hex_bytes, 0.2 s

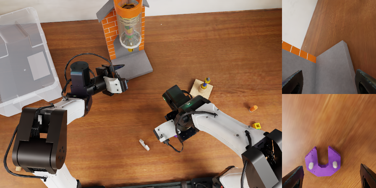R 137 858 203, -4 100 2, -51 -4 86, 65. L -64 791 394, 77 34 54, 21 67 -71, 60. Camera 893, 0 93 37, 100 0 0

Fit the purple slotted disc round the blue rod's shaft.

8038078487FD7F780056380080080080080080066B
